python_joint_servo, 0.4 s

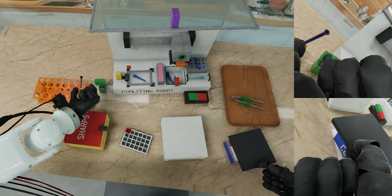R joints -111 8 42 -102 107 -7 14, 272 -370 73, 69 72 -7, 6 4 100, 4, tips -18 -123 184, -5 -140 190, -24 -119 108, -11 -113 98, 0 -120 88. L joints 77 -25 -39 -109 157 -13 -6, 476 270 129, 85 49 -20, 44 -86 -26, 37, tips -48 130 201, -38 169 196, -32 128 106, -16 126 95, -5 130 83. Camera 164 13 777, 41 3 -91, 9 -100 1
right.servo_j([-1.930, 0.135, 0.731, -1.774, 1.874, -0.130, 0.241])
right.gripper.move(0.004)
right.move_thumb(-0.018, -0.123, 0.184)
right.move_index(-0.005, -0.140, 0.190)
right.move_middle(-0.024, -0.119, 0.108)
right.move_ring(-0.011, -0.113, 0.098)
right.move_little(0.000, -0.120, 0.088)
left.servo_j([1.352, -0.430, -0.676, -1.904, 2.735, -0.220, -0.101])
left.gripper.move(0.037)
left.move_thumb(-0.048, 0.130, 0.201)
left.move_index(-0.038, 0.169, 0.196)
left.move_middle(-0.032, 0.128, 0.106)
left.move_ring(-0.016, 0.126, 0.095)
left.move_little(-0.005, 0.130, 0.083)

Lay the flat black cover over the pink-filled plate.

right.servo_j([-1.931, 0.062, 0.749, -1.727, 1.844, -0.097, 0.232])
right.gripper.move(0.036)
right.move_thumb(-0.023, -0.120, 0.185)
right.move_index(-0.007, -0.147, 0.195)
left.gripper.move(0.036)
left.move_thumb(-0.048, 0.129, 0.201)
left.move_index(-0.038, 0.170, 0.196)
